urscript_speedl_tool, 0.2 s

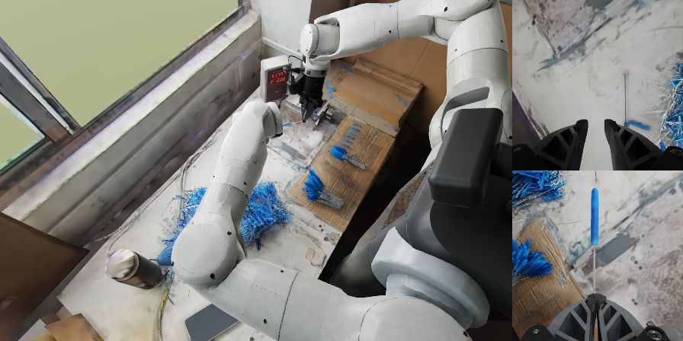R 173 682 595, -7 93 -37, -27 34 90, 1. L -17 694 480, -7 94 34, 32 35 -88, 15. Camera 833, 0 87 50, 100 0 0

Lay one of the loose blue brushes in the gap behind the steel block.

speedl(in_tool([0.000, 0.000, 0.000, 0.00, 0.00, 0.00]), a=5) # right
rq_move(255) # right
speedl(in_tool([-0.090, 0.032, 0.053, -0.68, -0.09, -0.12]), a=5) # left
rq_move(204) # left
